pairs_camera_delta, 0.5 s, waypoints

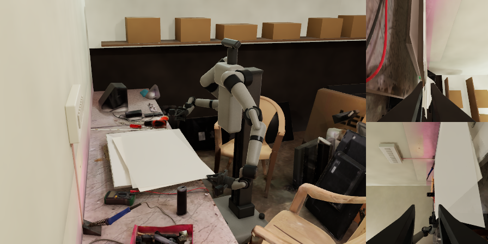R -49 -30 2241, -50 30 -81, 0 94 35, 27. L 126 278 1613, -90 -16 41, 1 -93 -36, 9. Camera 880, 0 -94 -34

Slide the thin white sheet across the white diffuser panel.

R: position x=+0 y=+0 z=+0 grip=+1 | L: position x=-7 y=+9 z=-24 rotation rx=-0.4 ry=-4.5 rz=-1.8 grip=-9
